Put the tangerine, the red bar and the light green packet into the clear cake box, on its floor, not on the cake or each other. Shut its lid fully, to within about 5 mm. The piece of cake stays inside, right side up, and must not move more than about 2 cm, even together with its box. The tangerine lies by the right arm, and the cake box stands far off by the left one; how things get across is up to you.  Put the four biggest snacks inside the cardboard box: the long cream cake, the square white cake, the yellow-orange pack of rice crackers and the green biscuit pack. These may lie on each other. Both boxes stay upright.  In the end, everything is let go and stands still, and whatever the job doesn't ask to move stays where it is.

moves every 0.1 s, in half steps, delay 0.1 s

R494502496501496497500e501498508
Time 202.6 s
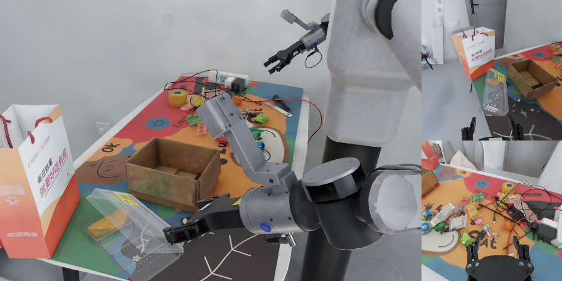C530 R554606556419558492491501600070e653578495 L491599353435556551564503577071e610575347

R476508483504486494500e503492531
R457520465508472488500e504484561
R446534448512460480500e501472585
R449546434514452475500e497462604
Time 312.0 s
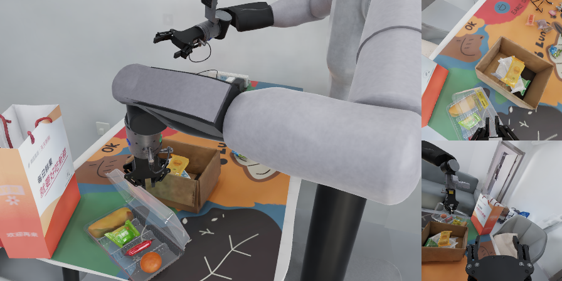C530 R470568488440509420424462553070e588552553 L467616396489591541597500525012e541546321

L482502481
L482506481
L481508479
L481510477
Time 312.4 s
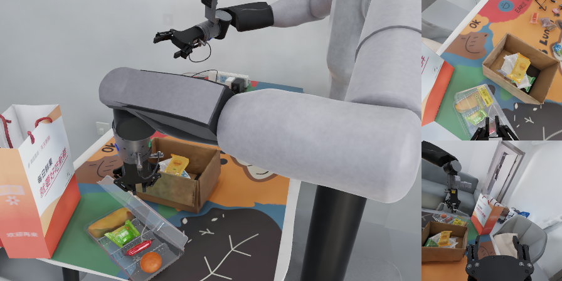C530 R470568488440509420424462553070e588552553 L464616392489591541597500525012e540547322

L480512480
L482512481
L483514483
L485516482
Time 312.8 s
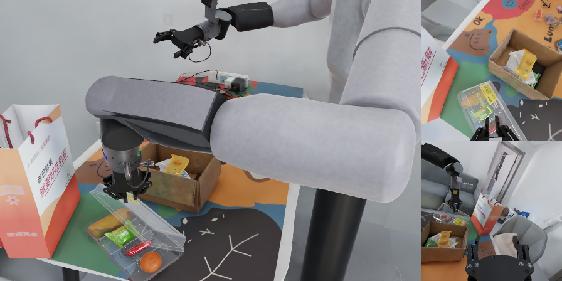C530 R470568488440509420424462553070e588552553 L460618388489591541597500525012e539547323

L485518482
L484520480
L483520483
L485522484e490498506
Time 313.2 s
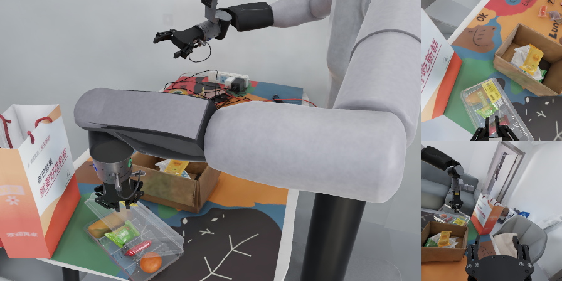C530 R470568488440509420424462553070e588552553 L457621385489591541597500525012e537549324

L489524487e491498505
L489526483
L488526485
L489526487
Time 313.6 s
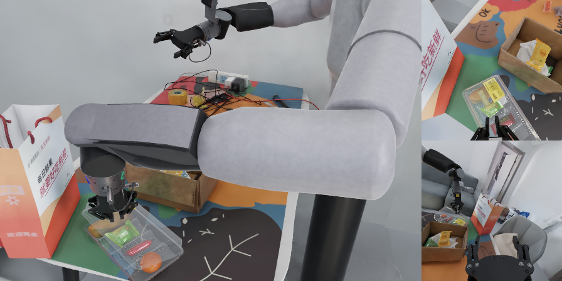C530 R470568488440509420424462553070e588552553 L454626382489591541597500525012e536549325

L492528490
L495530491
L495532493
L495532491
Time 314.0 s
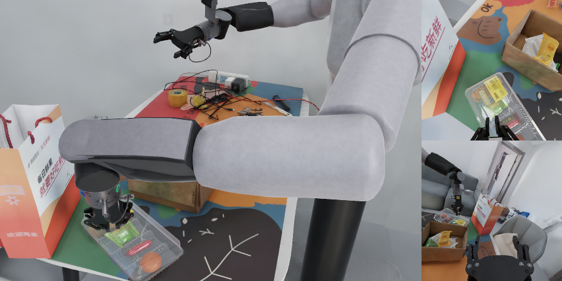C530 R470568488440509420424462553070e588552553 L452631381489591541597500525012e534552327

L498522494
L501510497
L502504499
L504504499
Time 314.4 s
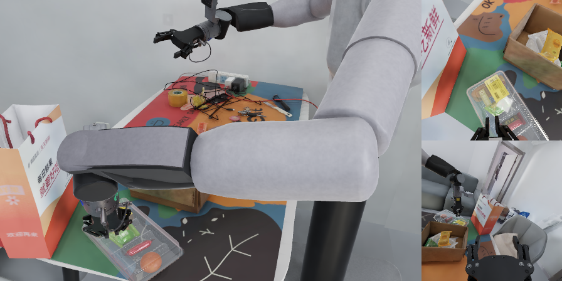C530 R470568488440509420424462553070e588552553 L451634380489591541597500525012e534553328

L504504499
L504464499500500500530
L504424499500500500530
L497398497499500503540
L495396498499500503533e501450480
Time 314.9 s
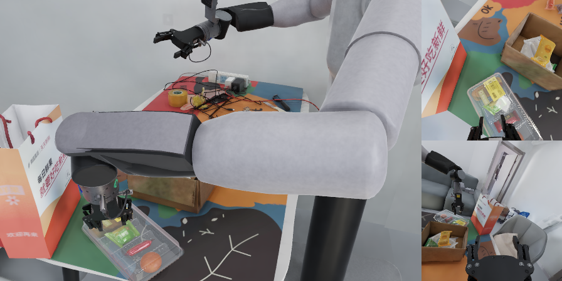C530 R470568488440509420424462553070e588552553 L452622380490591541597500526047e535549326

L496436500501502502523e498464488
L496478495500502500509
L504502499
hold
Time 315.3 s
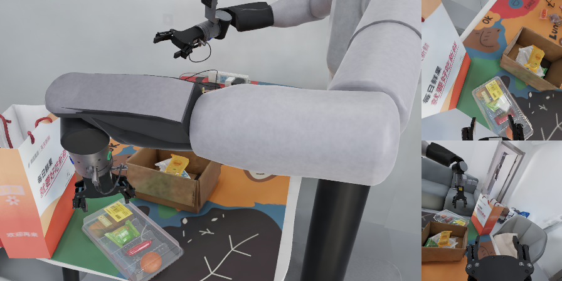C530 R470568488440509420424462553070e588552553 L451614380490591541597500525070e535544324

hold
hold
hold
hold
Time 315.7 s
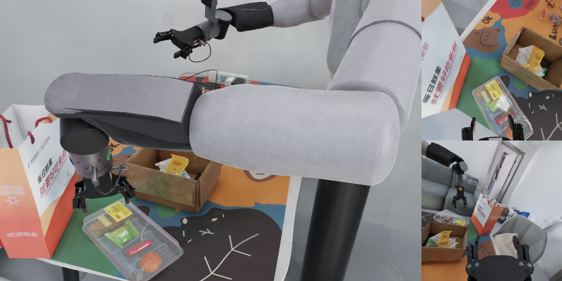C530 R470568488440509420424462553070e588552553 L451614380490591541597500525070e534544324

hold
hold
hold
hold
